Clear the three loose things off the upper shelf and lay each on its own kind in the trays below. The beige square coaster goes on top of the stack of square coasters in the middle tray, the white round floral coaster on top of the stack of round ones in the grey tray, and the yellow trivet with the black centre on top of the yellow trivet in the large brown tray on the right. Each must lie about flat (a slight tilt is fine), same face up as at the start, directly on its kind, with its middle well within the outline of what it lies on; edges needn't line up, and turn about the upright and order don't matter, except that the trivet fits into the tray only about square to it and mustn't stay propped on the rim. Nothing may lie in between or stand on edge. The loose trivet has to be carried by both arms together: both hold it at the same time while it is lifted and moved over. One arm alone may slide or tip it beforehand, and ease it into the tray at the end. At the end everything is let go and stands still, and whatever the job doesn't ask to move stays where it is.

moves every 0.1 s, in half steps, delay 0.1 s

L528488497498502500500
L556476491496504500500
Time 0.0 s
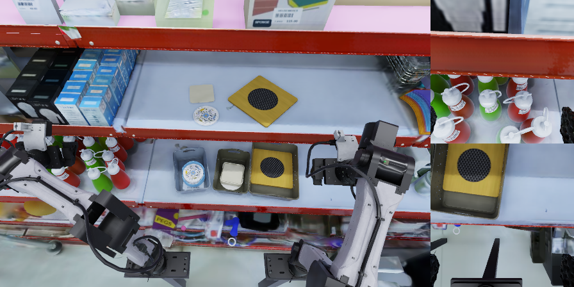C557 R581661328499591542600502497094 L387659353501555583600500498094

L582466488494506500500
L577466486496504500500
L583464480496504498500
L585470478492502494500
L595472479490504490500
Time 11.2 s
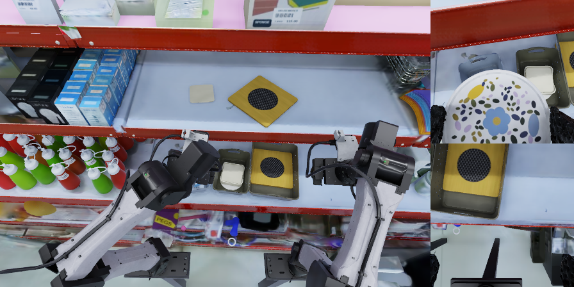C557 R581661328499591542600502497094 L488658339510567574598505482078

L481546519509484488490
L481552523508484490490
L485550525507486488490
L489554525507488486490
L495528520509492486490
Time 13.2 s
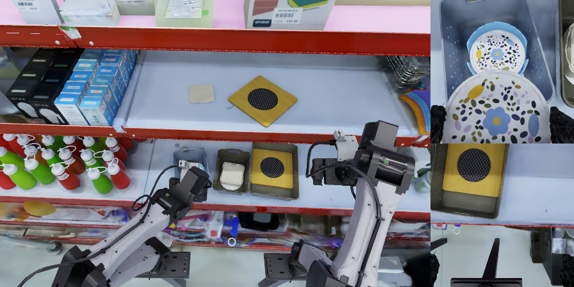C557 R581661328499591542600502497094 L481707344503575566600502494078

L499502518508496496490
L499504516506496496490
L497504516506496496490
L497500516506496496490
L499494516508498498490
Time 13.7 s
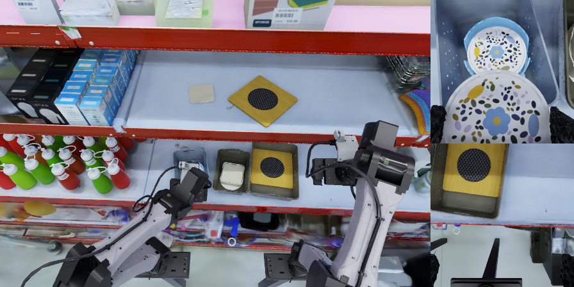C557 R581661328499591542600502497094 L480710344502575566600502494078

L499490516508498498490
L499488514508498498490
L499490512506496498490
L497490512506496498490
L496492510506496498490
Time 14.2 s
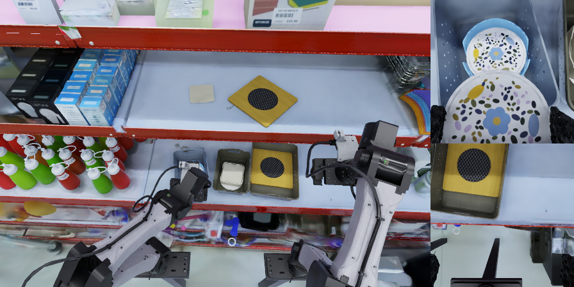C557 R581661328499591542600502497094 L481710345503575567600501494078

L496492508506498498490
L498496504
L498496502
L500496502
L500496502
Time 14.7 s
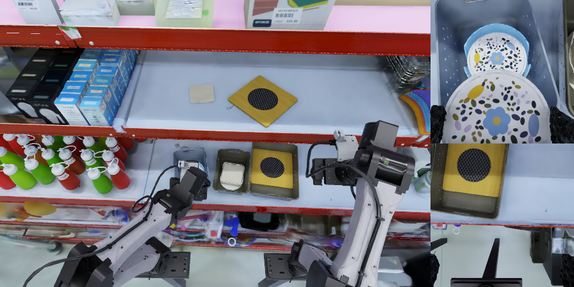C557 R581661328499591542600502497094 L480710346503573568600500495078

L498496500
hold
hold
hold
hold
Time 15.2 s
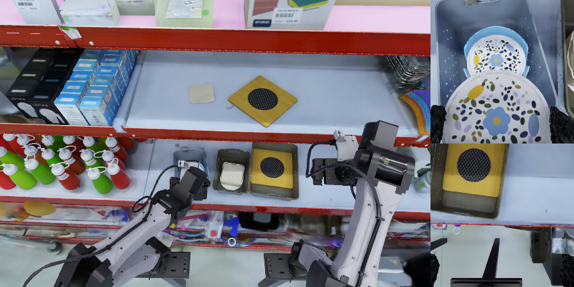C557 R581661328499591542600502497094 L480709346504573568600500495078

hold
L497508526
L498518552
L503528568
L515528569
L525508553504508494490
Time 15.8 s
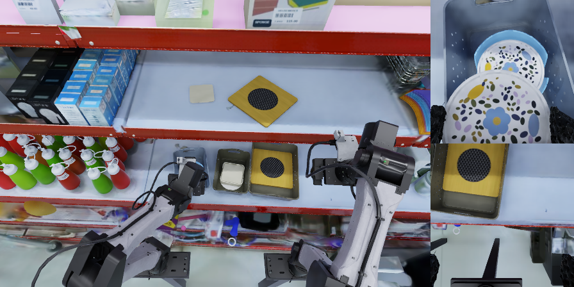C557 R581661328499591542600502497094 L477715353498575566600504499078

L526502551506508492490
L526502551506508492490
L524504547506506492490
L524502543506506492490
L526498539508506492490
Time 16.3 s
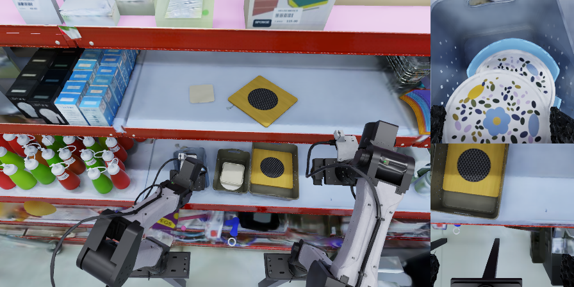C557 R581661328499591542600502497094 L477719358498575566600504498078

L524500535506506492490
L522504531504506494490
L521506527504506494490
L521508523502504494490
L519510521502504494490
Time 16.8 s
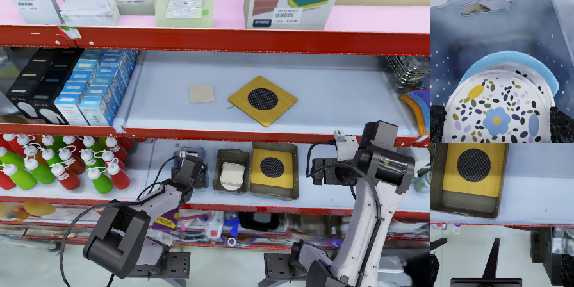C557 R581661328499591542600502497094 L478721362500573568600503497078

L517510517500504494490
L517506513500504494490
L516504509500504494490
L516502509500504494490
L514504507500504496490
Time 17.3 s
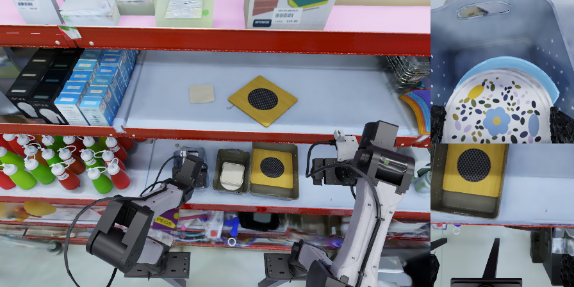C557 R581661328499591542600502497094 L479722364500573569600502497078

L514506505498504496490
L512504505498504496490
L510500504
L508494506
L506492506
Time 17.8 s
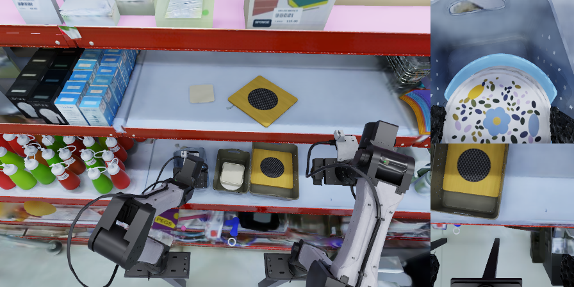C557 R581661328499591542600502497094 L479723364502574568600501496078

L504492506
L502494506
L502496504
hold
hold
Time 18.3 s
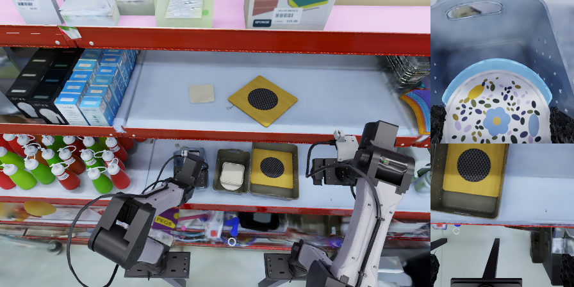C557 R581661328499591542600502497094 L480723364502573568600501496078

hold
L500500500500500500514
L500500500500500500510
L500500500500500500508
hold
hold
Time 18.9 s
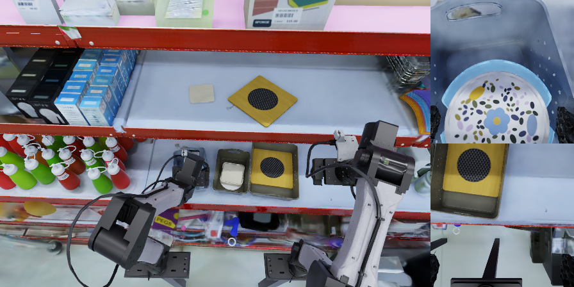C557 R581661328499591542600502497094 L480722364502573568600501496088

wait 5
L500476502
L502454504
L500434490
L497424470
L490424426494500502500
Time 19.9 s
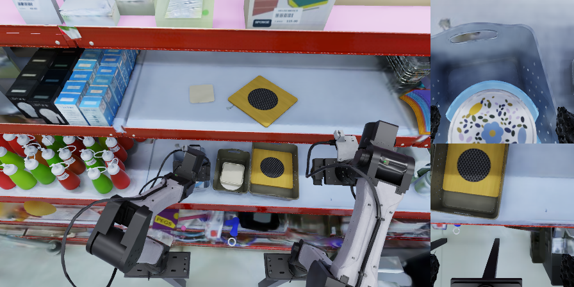C557 R581661328499591542600502497094 L481713367504570571600499496088

L489428390490498504500
L486428377490496506506
L476424383488490509506
L472416407488484511500
L468412421489480513500
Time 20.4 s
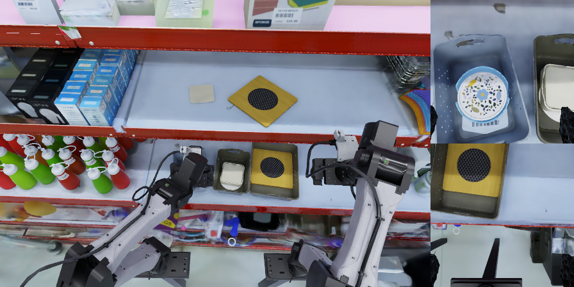C557 R581661328499591542600502497094 L486691351510567573599495491093

L467402442491480514500
L466396456493480514500
L464392468495480516500
L467396474493480518500
L469402479493482518500
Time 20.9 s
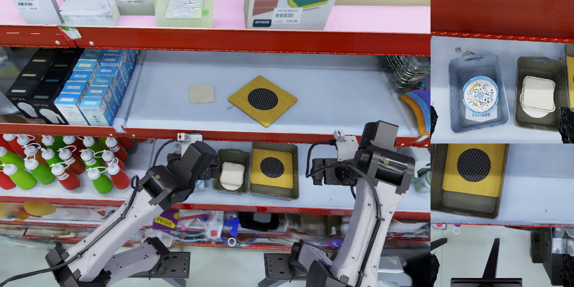C557 R581661328499591542600502497094 L489663346508565576600493496093

L467402484493482518500
L468420502493484518500
L471438519493484520500
L472470541493486520500
L473488557493488520500
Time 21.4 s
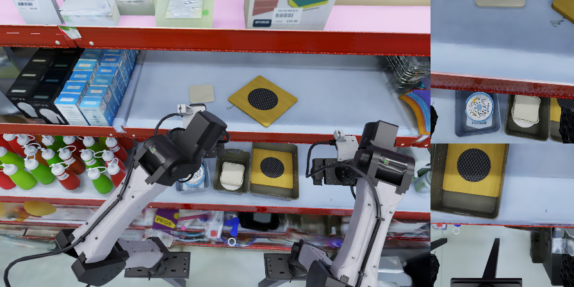C557 R581661328499591542600502497094 L491641352503563577600493502093

L472502551495490518500
L483506555495496516500
L491510561497498512500
L496508576498498508500
L501506560
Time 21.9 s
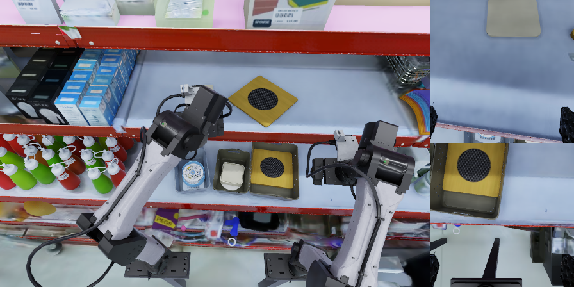C557 R581661328499591542600502497094 L489642366494565576600500508093

L505504564
L505500570502502502500
L504498580504500502500
L505502566
L507504556
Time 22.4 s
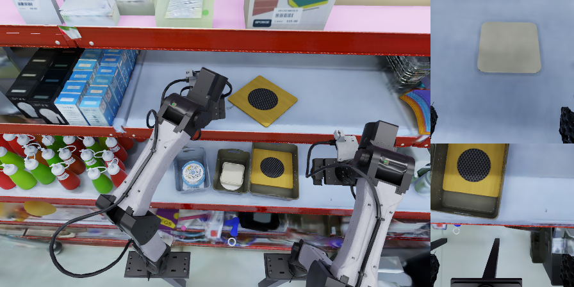C557 R581661328499591542600502497094 L490643380493564576600500509093

L502500546502500502500
L498498544
L498502538
L498504534
L497506528
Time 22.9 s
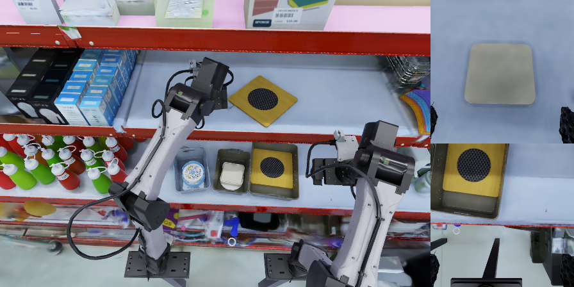C557 R581661328499591542600502497094 L492642388493563577600500509093

L495506522
L495506520
L497504522500498502500
L497506522
L495508518
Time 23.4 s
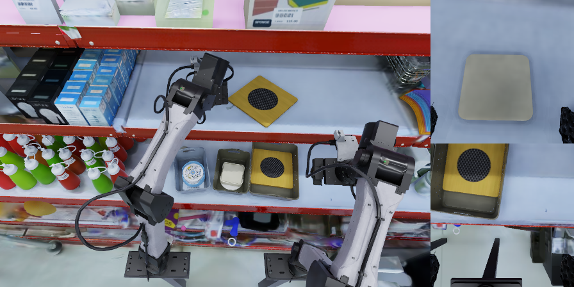C557 R581661328499591542600502497094 L493642392493563577600500509093

L492508510
L492504506
L492502506
L492502504
L494506504
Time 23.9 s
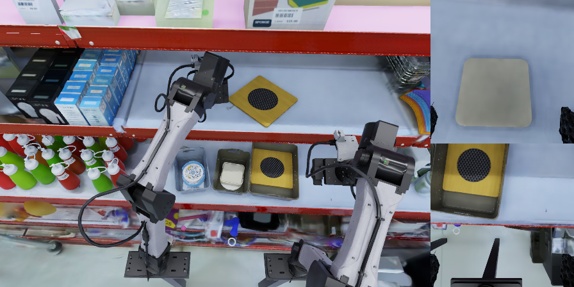C557 R581661328499591542600502497094 L493642393493563578600500509093

L494508504
L496508502
L498504502
L498502500
hold
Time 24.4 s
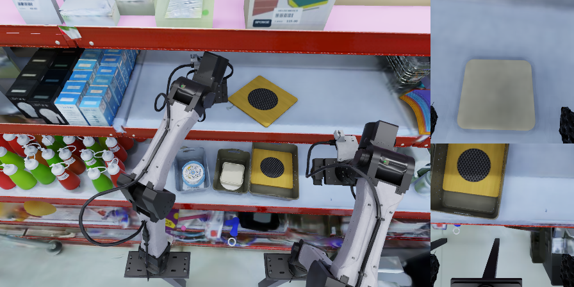C557 R581661328499591542600502497094 L492643394492563577600501509093

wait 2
L495516516
L494532532500502500500
L494544540
L500552538
L507542530
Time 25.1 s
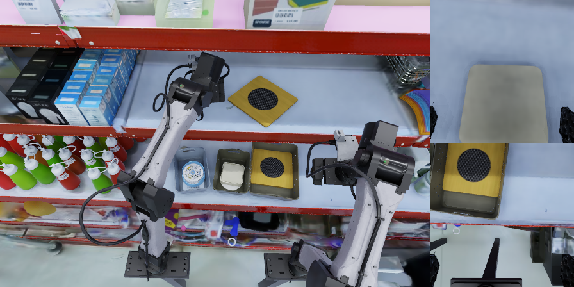C557 R581661328499591542600502497094 L489648398491564577599502510093

L509536526
L509534518
L507530512
L506528506
L504522502
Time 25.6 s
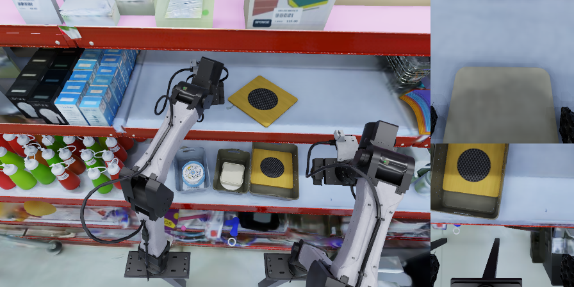C557 R581661328499591542600502497094 L490653402492563577600501509093

L502526496
L499530488
L497530486494502500467
L497532484492502500467
L497530482490502500481
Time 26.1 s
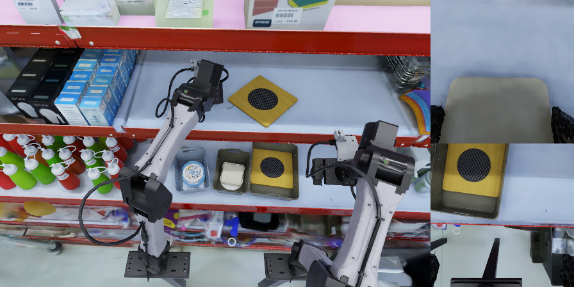C557 R581661328499591542600502497094 L491653404493559580600500509080

L497530482488502503481
L497526482488502503481
L497524482488502503490
L497500480488502501490
L497476478488502501490
L498456466490500500490
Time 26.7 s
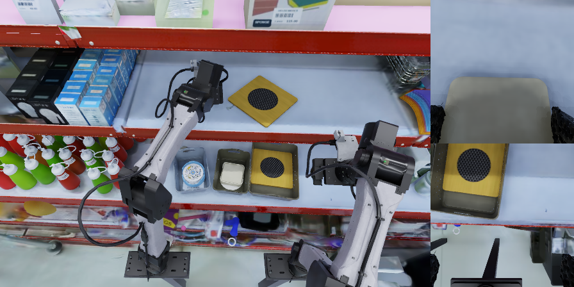C557 R581661328499591542600502497094 L491652402494561579600500508080

L500446460494500500490
L503454440492500502490
L505462428492498502490
L507480442492498502490
L502486458
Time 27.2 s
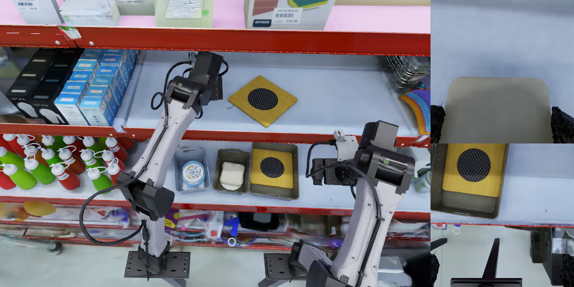C557 R581661328499591542600502497094 L492644396495563577600501506080

L491480472
L489476481504494500490
L491476482506494498490
L493476484506494498490
L495476484506496498490
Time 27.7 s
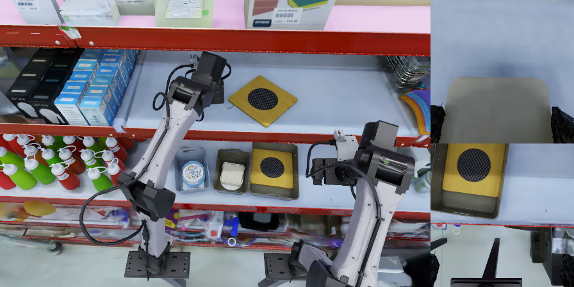C557 R581661328499591542600502497094 L491645394493565576600502508080

L495476484
L495476488
L496482492
L500492498
hold
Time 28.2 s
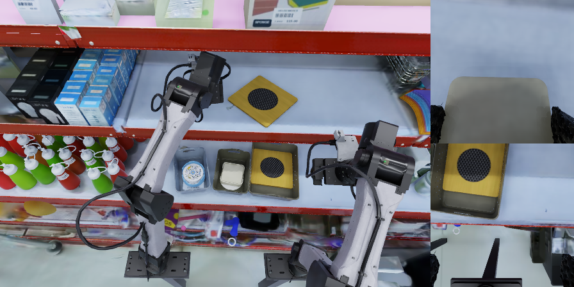C557 R581661328499591542600502497094 L490641392493563577600501509080

L504504504
L504504504
L502506504
L502508504
L504508504
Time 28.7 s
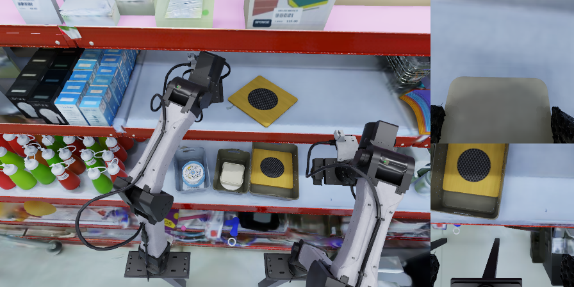C557 R581661328499591542600502497094 L490641392493562578600500509080

L502508504
L502508504
L502508504
L502508504
L502508504
L502508504
L502508504
L502508502
L509504474496502502490
L515500443496504502490
L518496417494506500490
L502486424
L490470418502498498490
L488472412502498500490
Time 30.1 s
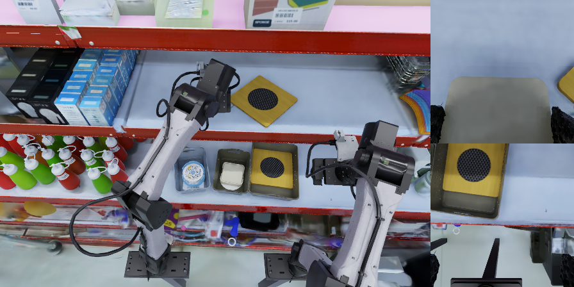C557 R581661328499591542600502497094 L496641383497565576600501503080

L495482398498498502490
L494486420
L488486420496496500490
L484490419496496502490
L489490402496498502490
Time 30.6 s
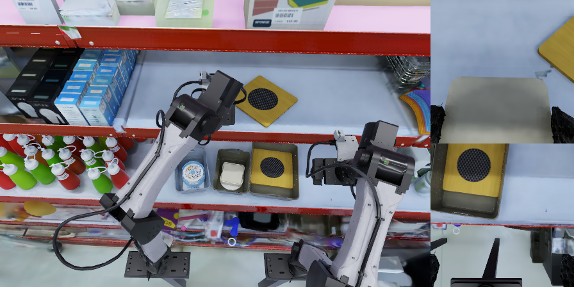C557 R581661328499591542600502497094 L499639369500566576600500499080

L484488419
L480496421496494502490
L482508421496494504490
L484514425494496506490
L489532428494498504490
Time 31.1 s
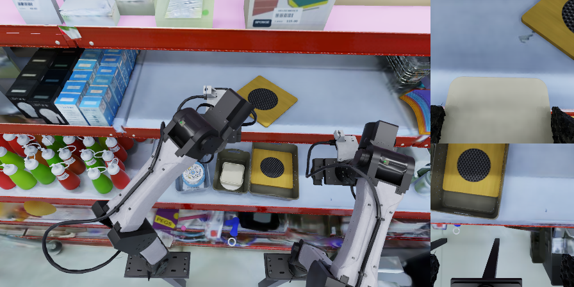C557 R581661328499591542600502497094 L505639352505568573600500494080

L485544439496496504490
L484540453498494504490
L493544470502496500490
L495552484504496498490
L500560490504498496490
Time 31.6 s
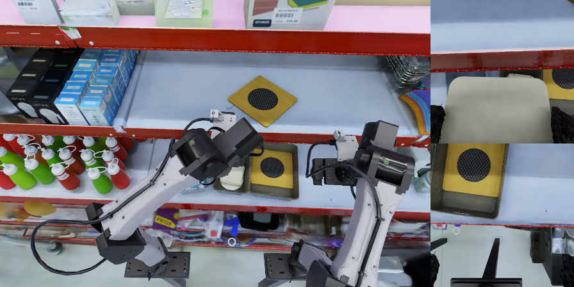C557 R581661328499591542600502497094 L505651343502572569599505491080

L510558498506498492490
L516558503507500488490
L520564503505502488490
L518538503505500488490
L522536503505502488490
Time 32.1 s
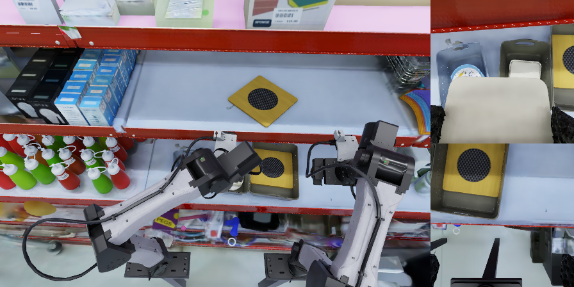C557 R581661328499591542600502497094 L506668342501574568599507490080

L524546503505504486490
L522570499502504490490
L518548499502504490490
L524542503503506488490
L526548507503506488490
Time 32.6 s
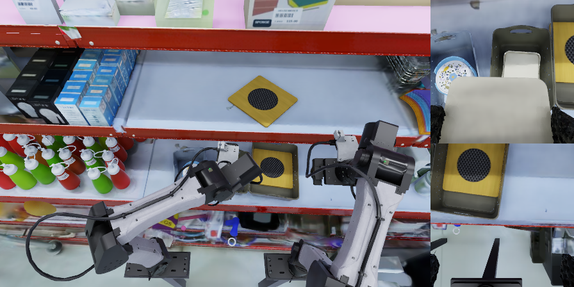C557 R581661328499591542600502497094 L509680342504574567599505489080

L526568505502506490490
L522546505502506492490
L525548511502506492490
L529556519502506494490
L525576519500506496490
